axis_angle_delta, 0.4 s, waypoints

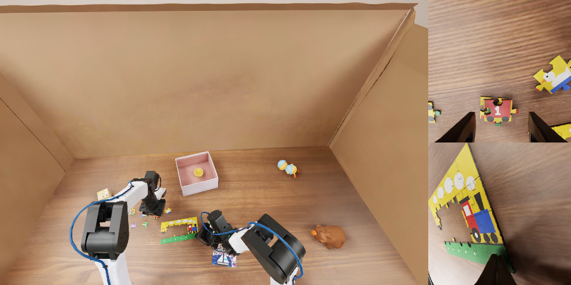R 259 32 14, 27 68 -68, -27 -63 -73, 1. L 364 223 27, 0 0 -100, -18 -98 0, 41. Camera -47 -32 909, 70 -3 -72, -6 -100 -1

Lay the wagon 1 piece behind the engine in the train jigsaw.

right position: -0.1 -0.2 -0.4; rotation: -0.89 0.43 -0.12 1.0; gripper: 0.3
left position: -0.2 0.1 -0.9; rotation: 0.02 0.75 -0.66 0.9; gripper: 4.1
